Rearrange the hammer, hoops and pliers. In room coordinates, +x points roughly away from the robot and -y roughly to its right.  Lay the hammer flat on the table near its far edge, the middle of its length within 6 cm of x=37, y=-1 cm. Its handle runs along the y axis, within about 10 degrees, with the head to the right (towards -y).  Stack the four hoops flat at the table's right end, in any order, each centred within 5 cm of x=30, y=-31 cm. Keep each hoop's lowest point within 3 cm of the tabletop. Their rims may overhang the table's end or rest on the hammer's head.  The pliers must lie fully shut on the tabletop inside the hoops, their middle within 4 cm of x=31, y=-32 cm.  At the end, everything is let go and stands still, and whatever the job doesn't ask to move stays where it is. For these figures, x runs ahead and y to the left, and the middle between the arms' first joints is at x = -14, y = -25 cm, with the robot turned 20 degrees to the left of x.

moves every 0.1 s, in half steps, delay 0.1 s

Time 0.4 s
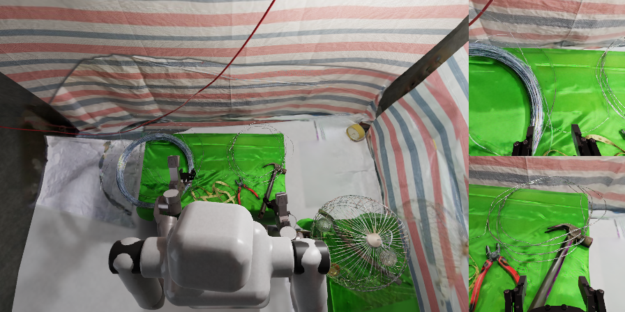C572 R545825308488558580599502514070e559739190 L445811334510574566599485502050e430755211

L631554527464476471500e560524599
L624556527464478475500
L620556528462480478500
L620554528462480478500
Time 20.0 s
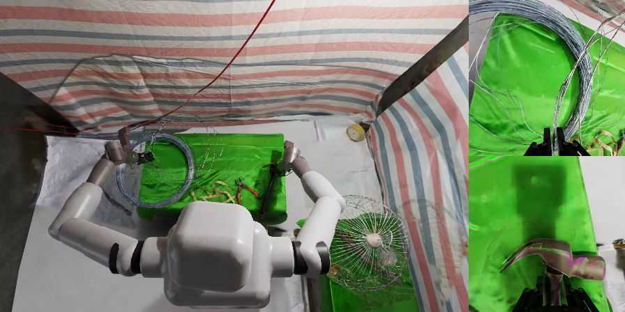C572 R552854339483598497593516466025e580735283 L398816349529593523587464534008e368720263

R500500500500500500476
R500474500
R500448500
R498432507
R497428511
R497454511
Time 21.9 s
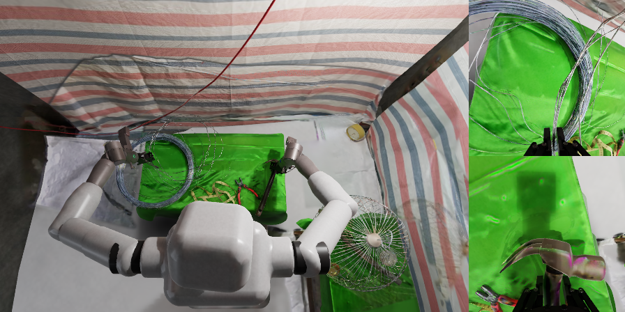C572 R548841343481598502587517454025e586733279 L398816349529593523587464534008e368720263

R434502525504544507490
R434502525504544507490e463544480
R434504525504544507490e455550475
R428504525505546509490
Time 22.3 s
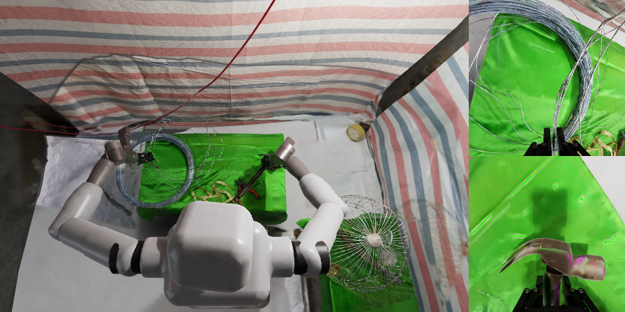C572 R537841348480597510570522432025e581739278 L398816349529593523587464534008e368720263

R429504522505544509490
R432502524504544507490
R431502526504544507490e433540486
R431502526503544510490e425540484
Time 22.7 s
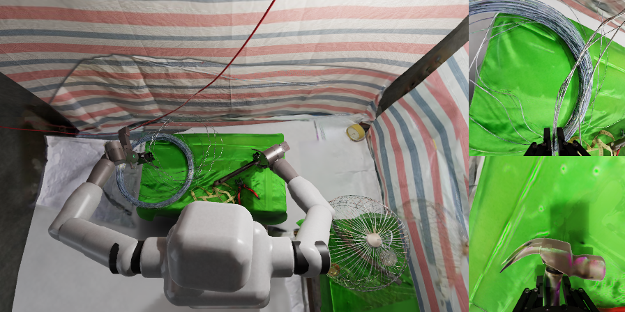C572 R523841356481596523540529413025e570746276 L398816349529593523587464534008e368720263

R430506524503548512490
R432506524504546507490
R432502526504544507490
R431500528504544507490
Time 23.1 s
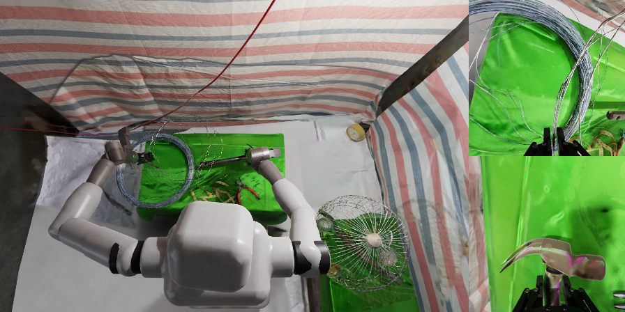C572 R511842362485594532507533406025e555751275 L398816349529593523587464534008e368720263

R434502530504544507490
R433504528505540509490
R435506527505538509490
R459530516503522512490
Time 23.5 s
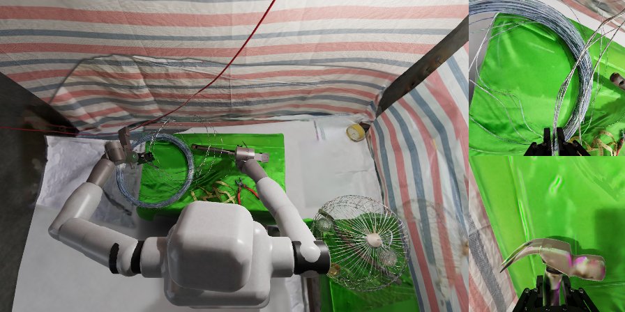C572 R499843368491592539476536410025e541750278 L398816349529593523587464534008e368720263

R476550505504504513490
R501554498502500506490
R505544494
R496520501
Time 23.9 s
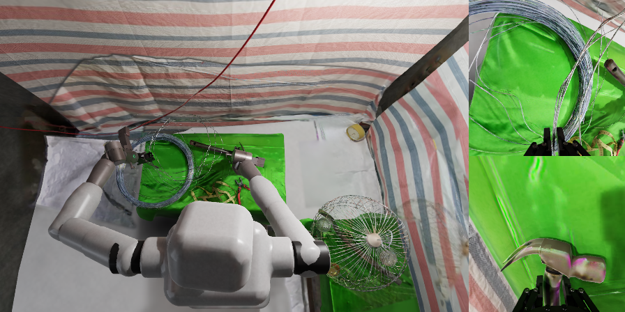C572 R497851369486590541472536411025e534747281 L398816349529593523587464534008e368720263

R499508496
R499502496498498501514
R499500496498498501508
R500498500500500500514
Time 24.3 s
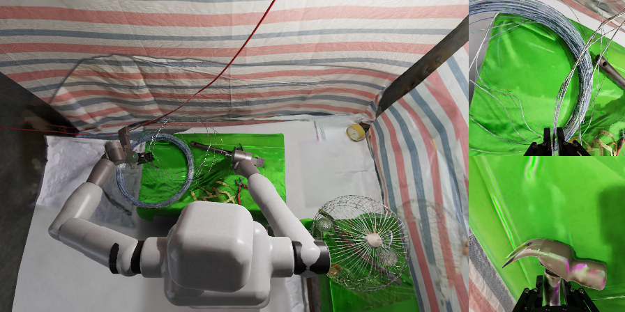C572 R496852369485590541472536411030e531745283 L398816349529593523587464534008e368720263

R503500497499500498507
R504502493499500498505
R505506490
R505508490
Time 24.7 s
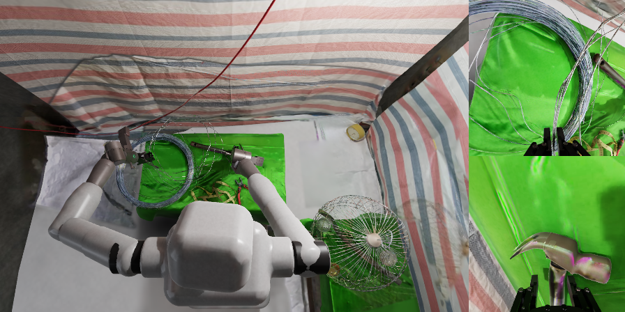C572 R495851370485590542472536411040e532745283 L398816349529593523587464534008e368720263

R506508492
R504508493
R505506494
R501502498
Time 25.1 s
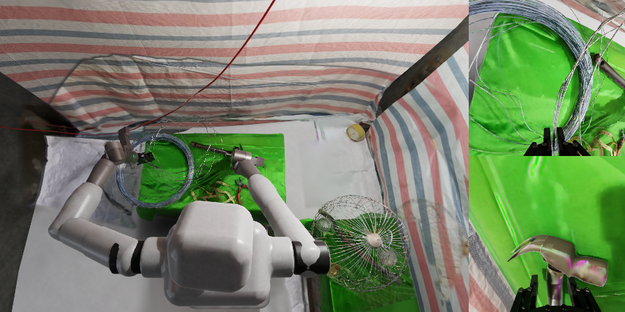C572 R496852369486590541472536411040e534747281 L398816349529593523587464534008e368721263

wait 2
R506466484
R511430468
R511432459503484497507e577548428
R507454458504468493507
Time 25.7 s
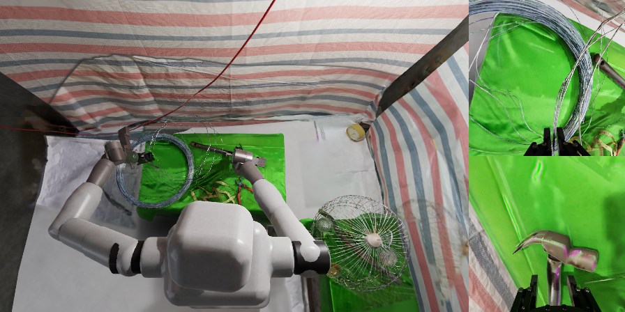C572 R498844365486591540474536410041e540752275 L398816349529593523587464534008e368721263

R507482460502456487500
R507494467503446482500
R509502466503442480500
R510500470505442482500
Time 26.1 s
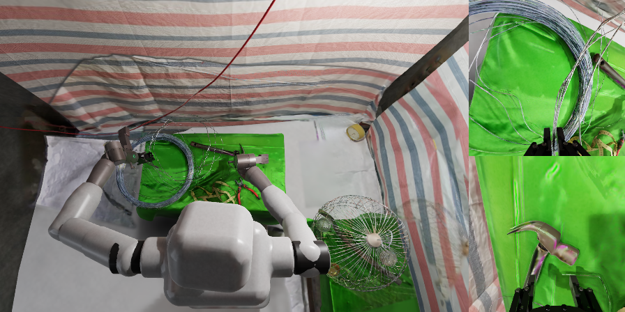C572 R499840357482592536508538408046e552754270 L398816349529593523587464534008e368721263

R508498471505442482500
R510498470503442480500
R508496471503440480500
R509496473505440482500
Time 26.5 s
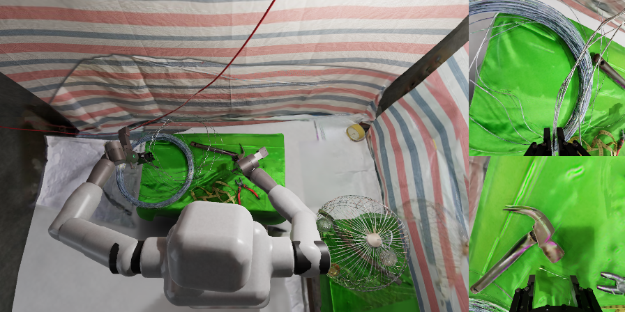C572 R500840350480593530550536421046e560752271 L398816349529593523587464534008e368721263

R508498471505442482500e524490505
R510500470505442480500e520492505
R506498469503442480500
R508498469503442480500
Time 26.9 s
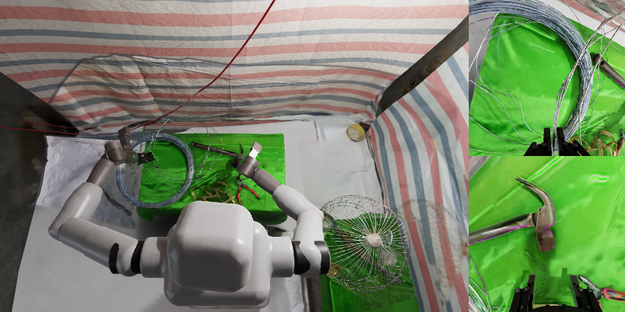C572 R501841342482596523585527456046e566749274 L398816349529593523587464534008e368721263

R509498473503442482500
R508498471503442482500
R508498471505442482500
R506498471505442482500
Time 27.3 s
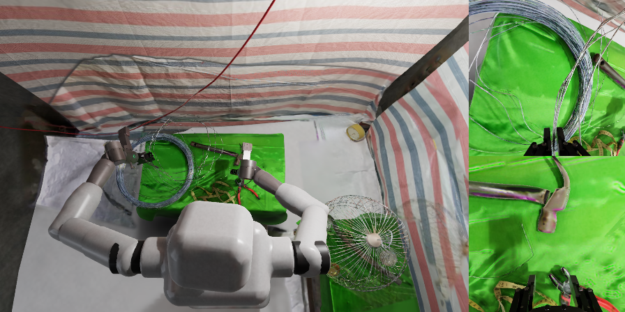C572 R503841336485597519598517490046e569746276 L398816349529593523587464534008e368721263

R506498469503442482500
R506496471503442482500e507490510
R504512478504452484500e496496507
R499530484501462487500
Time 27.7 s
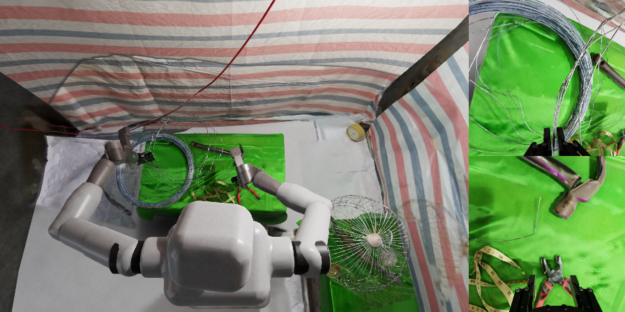C572 R504841330491598517595504531046e571744279 L398816349529593523587464534008e368721263

R498538492500480492500
R498534507
R500520506
R501506502
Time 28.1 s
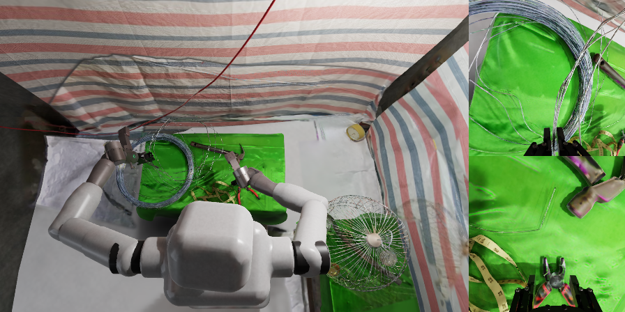C572 R504848329493598516591499542046e568744281 L398816349529593523587464534008e368721263

hold
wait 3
R498514509501506502500
R500528515501510502500
R501534512500508500500
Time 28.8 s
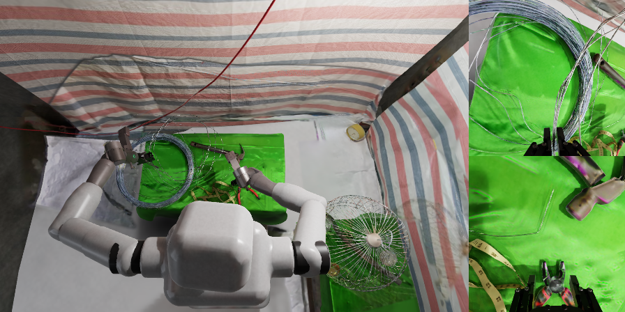C572 R504850330493598517592500539046e566745281 L398816349529593523587464534008e368721263

R500534506
R498522501498500499460
R501510498498500499460
R499502498500500500466
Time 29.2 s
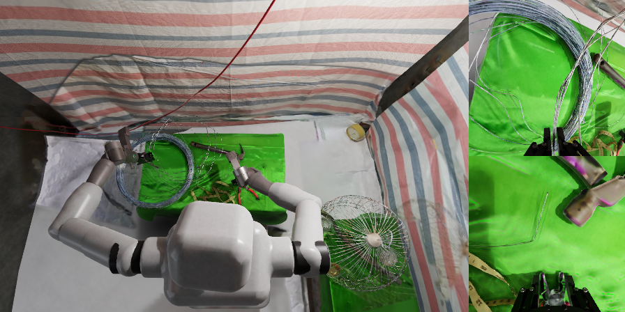C572 R504855331493598516593500538030e562746281 L398816349529593523587464534008e368721263

R501500498500500500477
R499500498500500500477
R499500498500500500477
R500466500
R500430500
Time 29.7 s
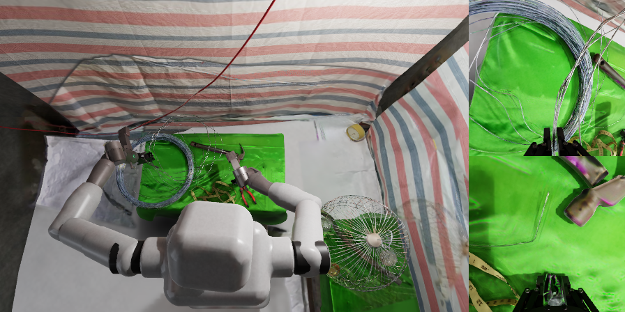C572 R504854331494598516593500538024e563745281 L398816349529593523587464534008e368721263

R497446503
R498478507
hold
hold
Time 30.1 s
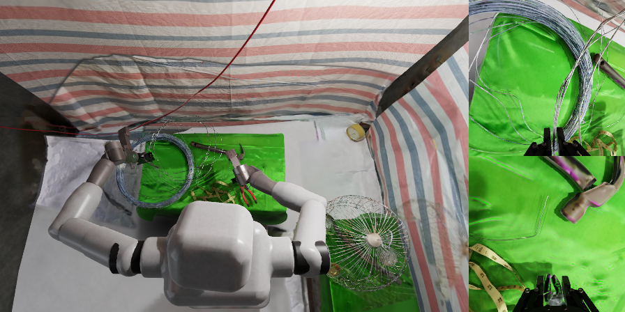C572 R504846331494598517592500538024e567744281 L398816349529593523587464534008e368721263

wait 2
R536498529
R573498558
R607498582
R606498580
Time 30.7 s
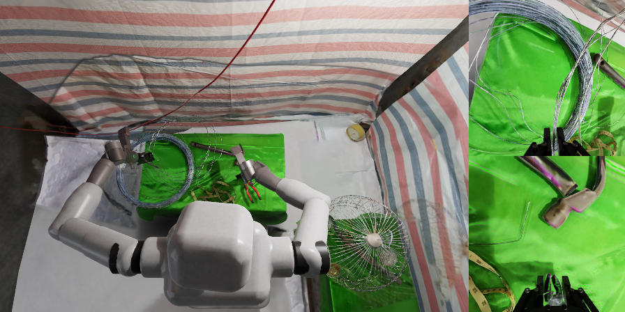C572 R512846337492598516592501538024e570741283 L398816349529593523587464534008e368721263

R601498577
R602498579
R579518558
R555538540e468506511
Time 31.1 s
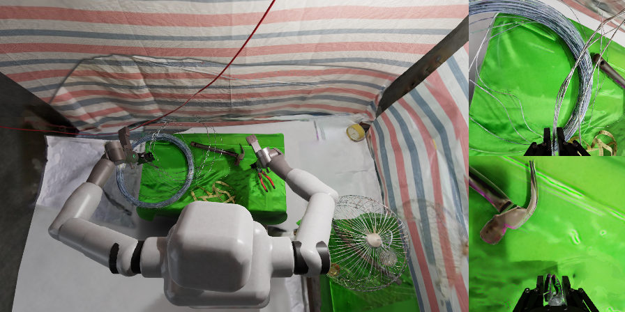C572 R533847353493598516593500538024e572736288 L398816349529593523587464534008e368721263

R519544515
R503540503
R498524499500500500516
R501510498499500498516
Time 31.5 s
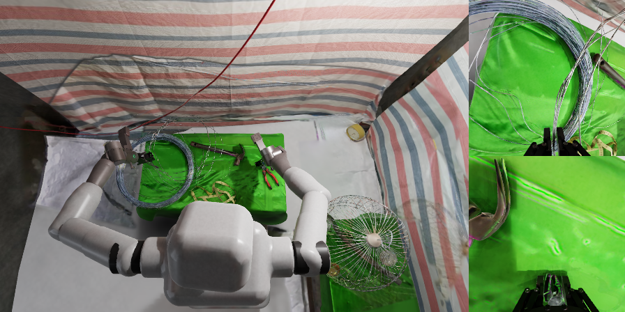C572 R535854355493598516593500538025e567737289 L398816349529593523587464534008e368721263

R502502499500498500514
hold
hold
R503500503
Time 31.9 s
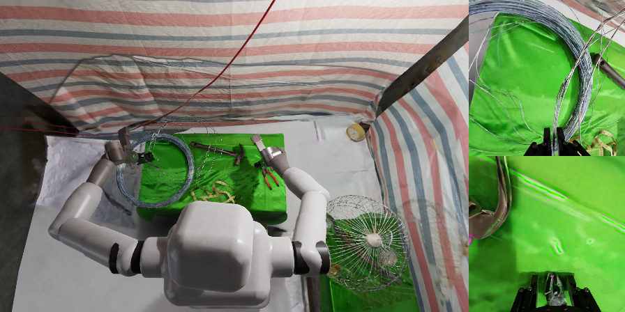C572 R535855354493598516592501538039e567737289 L398816349529593523587464534008e368721263

hold
hold
hold
hold
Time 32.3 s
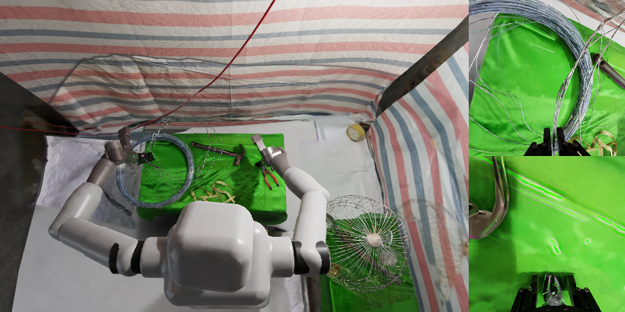C572 R535855355493598516592500538039e568737289 L398816349529593523587464534008e368721262

hold
R502458491 L526504490
R508416483 L553508481
R521402471509504504532 L588514466500498500494
R529408456516508506532 L605518459500494500494
R543426427519510507521 L621520450499494498494
